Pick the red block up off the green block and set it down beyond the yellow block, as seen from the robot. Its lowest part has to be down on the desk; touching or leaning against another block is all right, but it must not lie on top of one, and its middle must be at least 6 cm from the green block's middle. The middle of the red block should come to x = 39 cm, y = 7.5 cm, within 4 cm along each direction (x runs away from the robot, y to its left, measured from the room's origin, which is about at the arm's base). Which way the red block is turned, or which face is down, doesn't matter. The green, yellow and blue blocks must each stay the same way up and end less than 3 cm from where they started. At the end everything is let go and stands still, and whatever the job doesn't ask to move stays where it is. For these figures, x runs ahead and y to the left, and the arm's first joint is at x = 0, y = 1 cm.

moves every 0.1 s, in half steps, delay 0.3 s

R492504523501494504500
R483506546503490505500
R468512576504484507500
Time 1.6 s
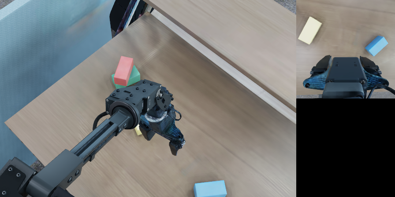C561 R508683327518598491420519557053

R456512600505480511500
R452514608505478511500
R452514610505476511500
R450516610504476514500
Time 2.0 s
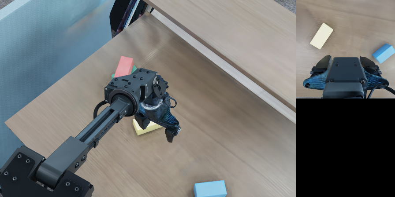C561 R504685337515599493415516551053

R450518610504478514500
R454522601503480512500
R456524594503482510500
R465524573502488506500
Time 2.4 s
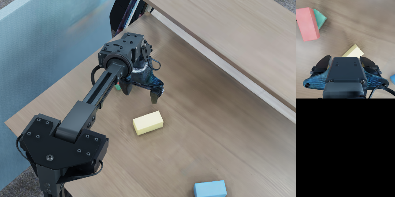C561 R496687359507600498407507537053

R473522555503494503500
R485512529
R492504510
R497498505
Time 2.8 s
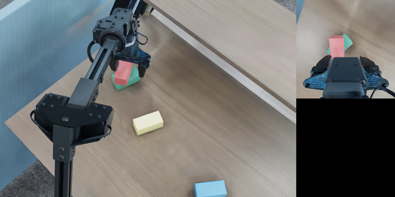C561 R489691375502600499404502526053

R497496505
R497496505
R497498503
R499498502
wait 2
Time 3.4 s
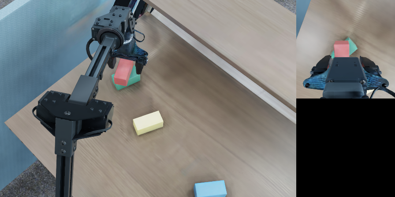C561 R487693377501600499403502525053

R492508502500498500500
R484518502
R487532499500496500500
R494544500
R499540496
R498536492
R500520494496500501460
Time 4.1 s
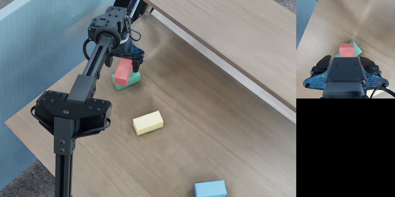C561 R485695379502600502403501524053

R501510496498500501460
R500508494498502501462
R500506494498500501472
R501506496498500501473
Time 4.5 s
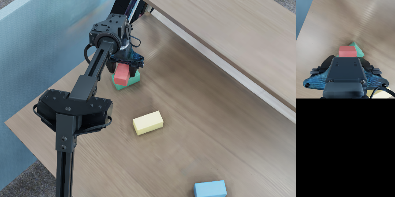C561 R485699379501600501403501523033

R501506496498502501473
R501506496
R499504496
R499504496
R499504498
hold
R511480493
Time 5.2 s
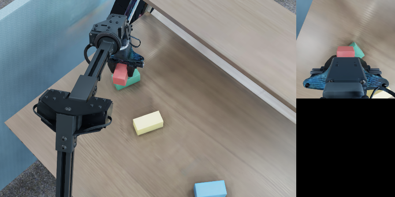C561 R485699379501600501403501523029

R521460486
R556452469
R588450456
R614464445504506499490
R621484442502506499490
R612504446
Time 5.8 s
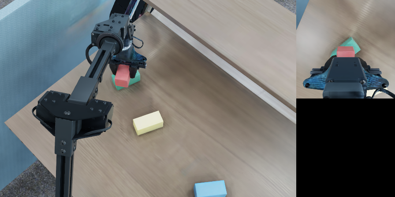C561 R489696375501600499402501520029

R606518447502506499490
R588532456503506497490
R571542465501506498490
R547546475
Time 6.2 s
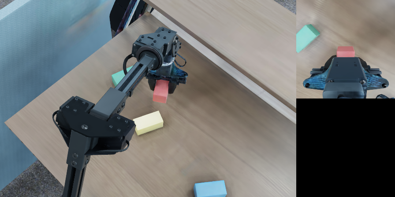C561 R510695364500600498402500520029

R531544486
R519532493
R511522495
R510508497
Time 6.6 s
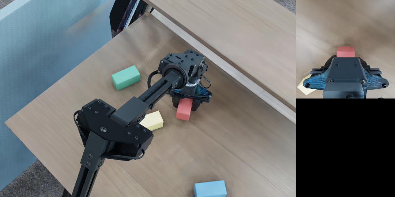C561 R521703358500600499403500523029

R510500497
R508500498
R508500498
R508500498
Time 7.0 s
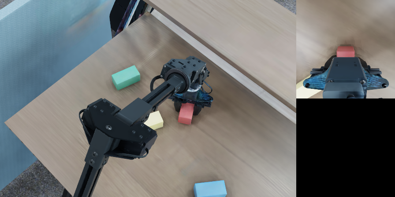C561 R522707358500600500403500523029

R508502498
R508500498
R506500498
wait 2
R502500499500500500526
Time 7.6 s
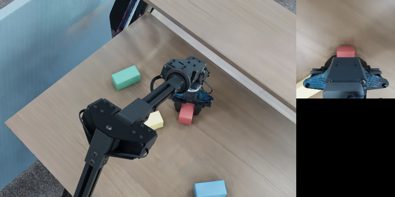C561 R523707358500600500402500522029

R502500499500500500526
R502500499500500500520
R497494503
R497494505
R497496505
R497498503
